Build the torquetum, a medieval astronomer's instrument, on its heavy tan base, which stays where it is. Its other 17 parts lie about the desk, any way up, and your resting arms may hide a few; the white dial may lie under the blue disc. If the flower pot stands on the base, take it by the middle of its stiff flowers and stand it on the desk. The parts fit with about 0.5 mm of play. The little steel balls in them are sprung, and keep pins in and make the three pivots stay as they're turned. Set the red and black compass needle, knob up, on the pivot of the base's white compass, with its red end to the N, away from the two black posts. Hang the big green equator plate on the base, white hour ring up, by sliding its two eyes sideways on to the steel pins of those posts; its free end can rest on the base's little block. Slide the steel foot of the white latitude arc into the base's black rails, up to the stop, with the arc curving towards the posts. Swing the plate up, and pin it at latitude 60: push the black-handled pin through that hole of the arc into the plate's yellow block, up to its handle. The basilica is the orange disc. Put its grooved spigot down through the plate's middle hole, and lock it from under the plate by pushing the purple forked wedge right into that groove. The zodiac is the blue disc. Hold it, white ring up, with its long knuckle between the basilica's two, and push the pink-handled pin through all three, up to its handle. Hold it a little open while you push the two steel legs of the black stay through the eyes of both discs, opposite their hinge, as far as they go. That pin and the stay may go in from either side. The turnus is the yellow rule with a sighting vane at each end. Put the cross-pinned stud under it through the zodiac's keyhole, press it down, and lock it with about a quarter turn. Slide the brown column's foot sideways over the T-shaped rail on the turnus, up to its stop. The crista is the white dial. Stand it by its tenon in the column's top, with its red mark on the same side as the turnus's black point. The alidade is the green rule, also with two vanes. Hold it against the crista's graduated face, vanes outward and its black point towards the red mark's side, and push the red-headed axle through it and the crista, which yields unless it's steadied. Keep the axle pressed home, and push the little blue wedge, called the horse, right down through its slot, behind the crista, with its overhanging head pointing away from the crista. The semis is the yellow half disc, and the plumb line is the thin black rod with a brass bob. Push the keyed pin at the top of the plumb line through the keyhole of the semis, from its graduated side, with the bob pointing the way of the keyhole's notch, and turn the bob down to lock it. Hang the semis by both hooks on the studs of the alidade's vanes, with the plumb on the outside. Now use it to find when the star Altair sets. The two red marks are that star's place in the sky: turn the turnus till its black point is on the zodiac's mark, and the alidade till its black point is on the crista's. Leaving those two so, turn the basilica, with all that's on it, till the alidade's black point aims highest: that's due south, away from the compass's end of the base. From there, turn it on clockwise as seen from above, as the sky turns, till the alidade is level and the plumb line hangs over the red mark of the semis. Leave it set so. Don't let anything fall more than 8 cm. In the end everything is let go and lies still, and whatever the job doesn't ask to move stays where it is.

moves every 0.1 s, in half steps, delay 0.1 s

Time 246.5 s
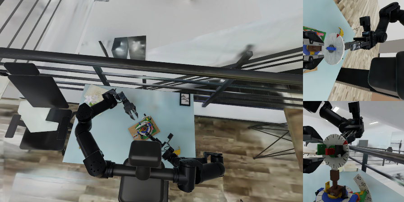C568 R494786295427510567515599502032e610753237 L474779322549549428415508448020e399725301

R616592463477460425500 L393566492496442531506
R614594474481462424500 L400570487500450530506
R610596482486466424500 L402572482501458527506
R610600486489470423500 L402572480502462525500
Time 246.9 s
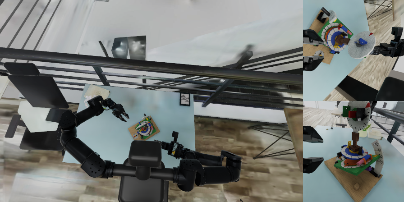C568 R512804281425556536559581497032e621729234 L454791323562561450443491418025e380720287

R603600484490472425500 L399570474503464527500
R598600482491474429500 L398566471503468527500
R593600480495476434500 L399560468507472525500
R591600474495480438500e478554521 L397560469507472525500
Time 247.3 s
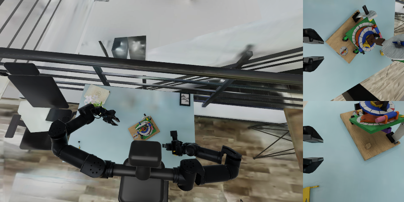C568 R532824275460590516591539511032e621729238 L433807319558575468468484406027e370718273

R579586472496486453500e482548509 L396556465507474525506
R567576468494492466500 L395554461507476525506
R554556472496496476500 L393548457509478524506
R540538481496498484500 L393546456509480526500
